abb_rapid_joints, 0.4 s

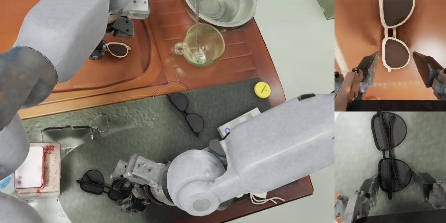R joints 11 76 -100 103 100 -27 36, 259 61 12, 9 23 -97, 93 -37 0, 53. L joints 4 -79 43 -43 19 26 62, 607 116 22, 11 -1 -99, -99 0 -11, 52. Camera 154 207 857, 31 -29 -91, -10 -96 27
T_ROB_R: MoveAbsJ [10.8,75.8,-99.6,102.8,99.8,-27.2,36.4], vmax, fine, tool0;
T_ROB_R: g_MoveTo 52.8;
T_ROB_L: MoveAbsJ [4.3,-78.8,42.8,-43.2,19.3,26.2,62.2], vmax, fine, tool0;
T_ROB_L: g_MoveTo 51.9;

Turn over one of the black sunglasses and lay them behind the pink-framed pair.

T_ROB_R: MoveAbsJ [11.6,75.6,-99.2,103.8,101.1,-28.0,37.0], vmax, fine, tool0;
T_ROB_R: g_MoveTo 11.4;
T_ROB_L: MoveAbsJ [3.9,-77.6,42.8,-45.6,19.3,27.5,63.2], vmax, fine, tool0;
T_ROB_L: g_MoveTo 53.0;
